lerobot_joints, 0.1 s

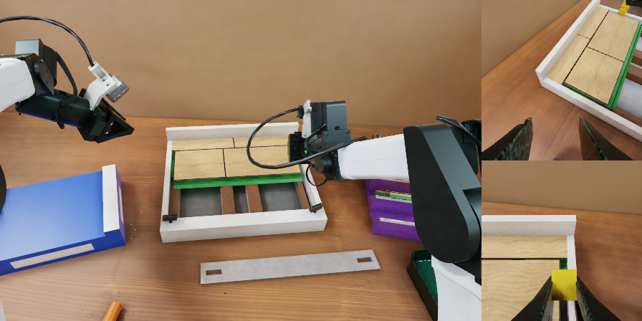R joints 13 124 78 12 4 3, 572 -130 90, 83 12 -55, 14 -99 0, 20. L joints 13 126 108 -47 44 56, 523 263 161, 47 -60 -65, -78 -62 0, 41. Camera -19 8 590, 72 0 -69, 3 -100 3
{"right_j1.pos": 13.4, "right_j2.pos": 123.8, "right_j3.pos": 78.5, "right_j4.pos": 11.8, "right_j5.pos": 3.7, "right_j6.pos": 2.8, "right_grip.pos": 21, "left_j1.pos": 13.2, "left_j2.pos": 125.6, "left_j3.pos": 108.2, "left_j4.pos": -46.9, "left_j5.pos": 44.2, "left_j6.pos": 55.8, "left_grip.pos": 43}

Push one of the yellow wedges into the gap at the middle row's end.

{"right_j1.pos": 13.5, "right_j2.pos": 127.0, "right_j3.pos": 78.4, "right_j4.pos": 12.3, "right_j5.pos": 3.8, "right_j6.pos": 2.7, "right_grip.pos": 7, "left_j1.pos": 13.2, "left_j2.pos": 125.6, "left_j3.pos": 108.2, "left_j4.pos": -46.9, "left_j5.pos": 44.2, "left_j6.pos": 55.8, "left_grip.pos": 43}
